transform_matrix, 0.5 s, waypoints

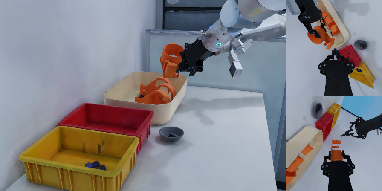R 534 -179 211, 63 76 -19, -26 43 86, 48. L 512 -65 218, 59 -47 -65, -42 51 -75, 8. Camera 339 814 453, 30 -89 -35, -95 -32 0
right matrix: -0.732 -0.263 0.628 0.534 0.494 0.430 0.756 -0.179 -0.469 0.864 -0.185 0.211; gripper: 0.048
left matrix: -0.686 -0.421 0.594 0.512 -0.720 0.507 -0.473 -0.065 -0.102 -0.752 -0.651 0.218; gripper: 0.008

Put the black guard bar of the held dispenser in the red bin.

right matrix: -0.619 0.482 0.619 0.535 0.616 -0.190 0.764 -0.177 0.486 0.855 -0.179 0.211; gripper: 0.004
left matrix: -0.462 -0.600 0.653 0.533 -0.874 0.183 -0.450 -0.033 0.150 -0.779 -0.609 0.190; gripper: 0.000
